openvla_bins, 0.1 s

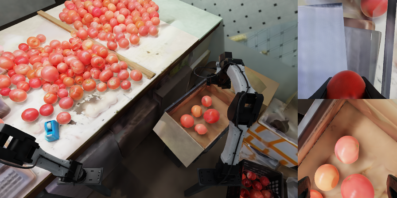R 398 -78 1035, 3 35 94, 98 15 -8, 86. L -743 181 696, -37 33 87, 51 -71 49, 32. Camera 923, 2 -57 -82

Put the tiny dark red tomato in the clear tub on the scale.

128 128 128 128 128 128 223 122 135 132 128 127 126 76
